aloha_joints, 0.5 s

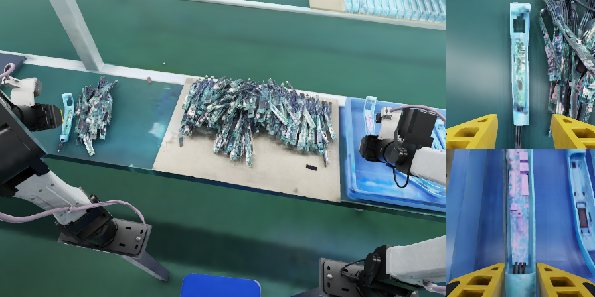R joints -5 86 34 1 -4 -6, 352 -331 52, 63 1 -77, 3 -100 2, 21. L joints 55 87 51 -28 24 31, 248 548 94, 56 9 -82, 29 -95 9, 41. Camera -122 -5 718, 50 10 -86, 18 -98 0
[0.959, 1.515, 0.884, -0.495, 0.424, 0.535, 0.43, -0.092, 1.504, 0.599, 0.016, -0.062, -0.109, 0.22]

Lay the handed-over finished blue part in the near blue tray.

[0.961, 1.576, 0.830, -0.400, 0.450, 0.554, 0.43, -0.096, 1.593, 0.574, 0.091, -0.074, -0.117, 0.08]
